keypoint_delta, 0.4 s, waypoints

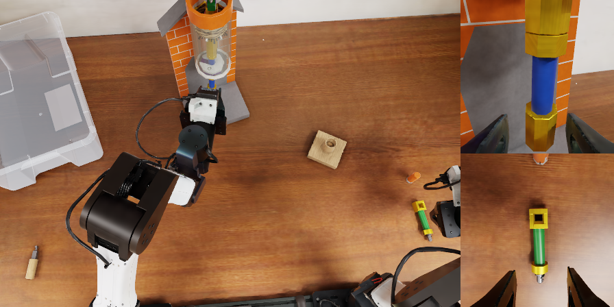R 455 802 177, -3 97 26, 99 -1 14, 35. L -44 771 457, 14 6 99, 99 -1 -14, 41. Camera 893, 0 93 37, 100 0 0

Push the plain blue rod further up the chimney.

R500500500496500500505500501 L502505504506502499497501501
